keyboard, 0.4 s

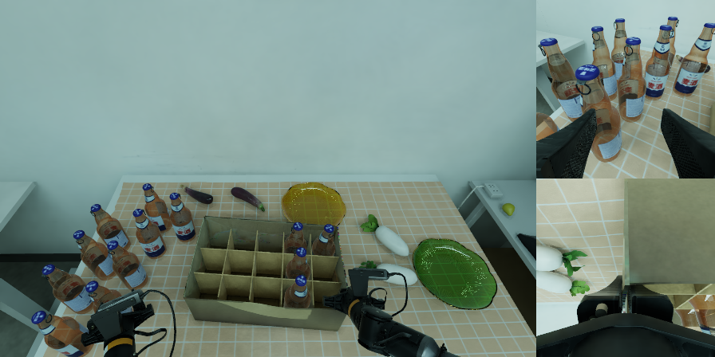R 216 757 323, 3 77 63, -100 0 5, 4. L -353 705 278, -44 35 83, 89 1 46, 64. Camera 905, 1 71 71, 100 -1 0

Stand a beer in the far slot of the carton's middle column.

R> x4 L> a27 f10 w2 q5
